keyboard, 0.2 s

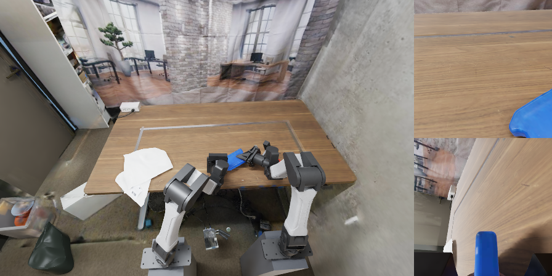R 168 809 564, -67 28 69, 41 91 3, 20. L 43 847 542, 2 36 93, 100 1 -3, 59. Camera 861, -1 75 66, 100 2 0

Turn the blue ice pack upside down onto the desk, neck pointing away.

R> d2 r12 x20 L> a7 r10 s11 k2 e5 j1 z2
